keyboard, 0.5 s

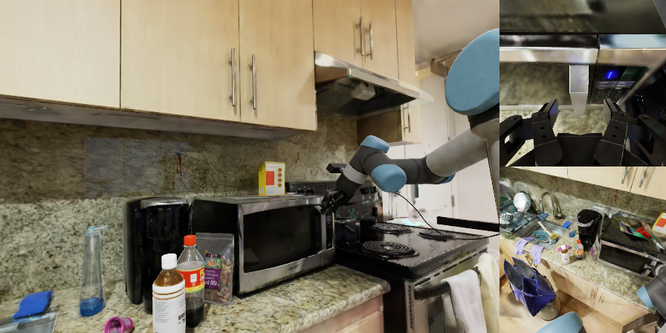R 291 123 935, -37 77 52, 81 0 58, 55. Camera 296, 0 -5 100, 100 2 0

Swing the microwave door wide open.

> a9 f17 w11 x26
